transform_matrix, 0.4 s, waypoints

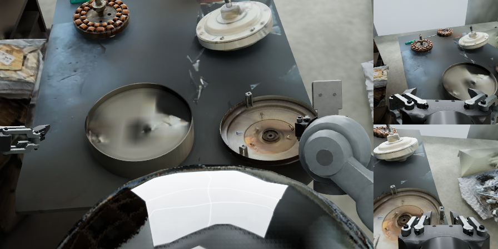R 658 -187 101, 75 -12 -65, -7 -99 10, 37. L 546 328 227, 80 -21 -56, -26 -97 -1, 101. Camera -12 -1 866, 65 7 -76, 5 -100 -5
right matrix: 0.661 -0.069 0.748 0.658 0.031 -0.992 -0.120 -0.187 0.750 0.103 -0.653 0.101; gripper: 0.037
left matrix: 0.542 -0.261 0.799 0.546 -0.158 -0.965 -0.208 0.328 0.826 -0.014 -0.564 0.227; gripper: 0.101

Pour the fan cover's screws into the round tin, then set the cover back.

right matrix: 0.666 -0.078 0.742 0.665 0.030 -0.991 -0.131 -0.191 0.746 0.109 -0.657 0.096; gripper: 0.036
